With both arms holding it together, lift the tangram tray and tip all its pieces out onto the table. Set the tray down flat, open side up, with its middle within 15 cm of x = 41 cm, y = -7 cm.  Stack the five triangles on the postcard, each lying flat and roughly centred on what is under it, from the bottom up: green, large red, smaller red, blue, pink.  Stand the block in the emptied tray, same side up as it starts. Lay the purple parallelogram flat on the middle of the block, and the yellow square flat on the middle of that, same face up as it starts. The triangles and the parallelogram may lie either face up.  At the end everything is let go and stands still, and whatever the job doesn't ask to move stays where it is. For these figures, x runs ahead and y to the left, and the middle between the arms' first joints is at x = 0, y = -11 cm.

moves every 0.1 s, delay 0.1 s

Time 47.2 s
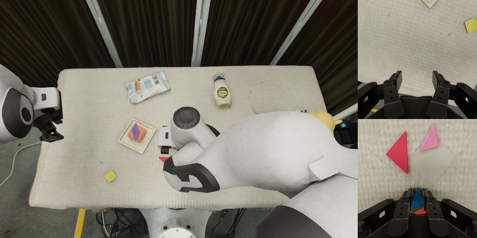C565 R505711309500600500505500600017e545561248 L398675320500600500528500404051e429550224

R500502499499500500483
R500502499499500500483
R500502499
R500502499
R500502499
R502489500
R504476501
R513470509
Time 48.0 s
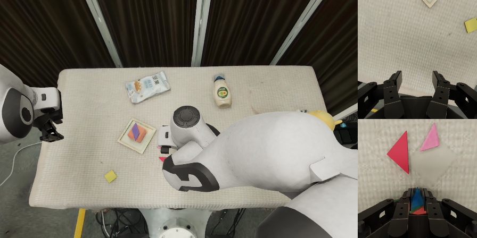C565 R505708309500600499505501600017e546560247 L398675320500600500528500404051e429550224

R520475513
R526490517
R527497519
R524503518
R520507515
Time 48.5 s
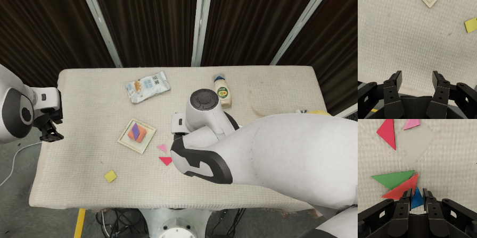C565 R518702317501600499505501600017e550557243 L398675320500600500528500404051e429550224

R514507512
R508508508
R504510505
R502511503
R502508504
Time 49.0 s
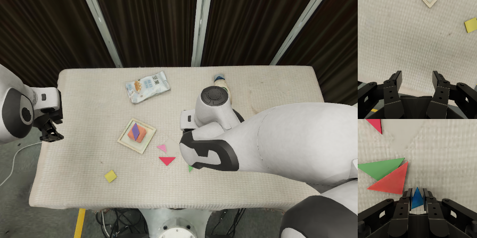C565 R523707320500600499505501600017e552560248 L398675320500600500528500404051e429550224

R501505504
R501505503
R501505503
R501505503
R500505502
